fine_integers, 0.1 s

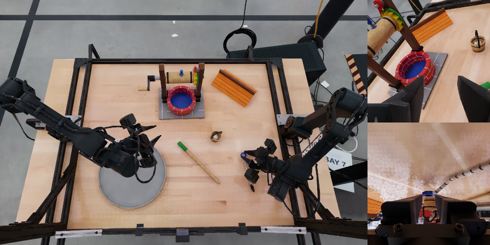R -98 -261 28, 47 61 -64, -80 61 0, 23. L -55 86 200, 57 -69 -44, -81 -42 -40, 33. Camera -304 6 933, 36 -2 -93, -2 -100 2
-9824,-26128,2771,-10272,20715,4786,2258,-5462,8586,19988,19517,-15426,15260,3281

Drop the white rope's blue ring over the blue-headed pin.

-10795,-25774,6516,-10321,20673,4742,0,-5449,8615,19979,19518,-15432,15261,3360
